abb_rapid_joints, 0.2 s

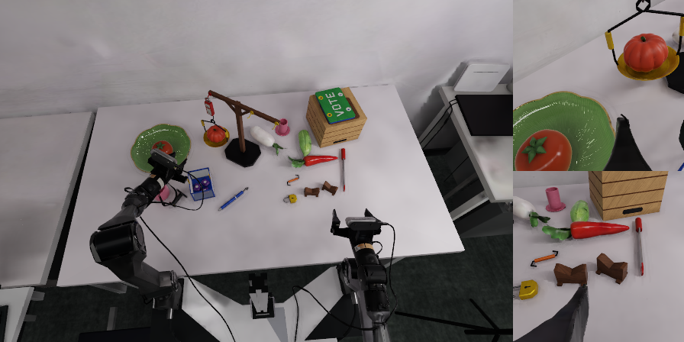R joints -6 0 0 4 25 -2, 171 -308 132, 93 -5 -36, -7 -100 -3, 99. L joints 14 92 -40 61 -39 -23, 421 259 152, 84 -39 -38, -50 -82 -27, 41. Camera -148 1 1034, 49 -1 -87, -7 -100 -3
T_ROB_R: MoveAbsJ [-5.6,0.0,0.4,4.2,24.9,-2.4], vmax, fine, tool0;
T_ROB_R: g_MoveTo 99.4;
T_ROB_L: MoveAbsJ [13.5,91.9,-40.4,61.4,-39.0,-23.4], vmax, fine, tool0;
T_ROB_L: g_MoveTo 40.6;

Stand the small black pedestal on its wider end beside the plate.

T_ROB_L: MoveAbsJ [18.3,85.0,-33.6,64.7,-38.4,-19.3], vmax, fine, tool0;
T_ROB_L: g_MoveTo 40.0;
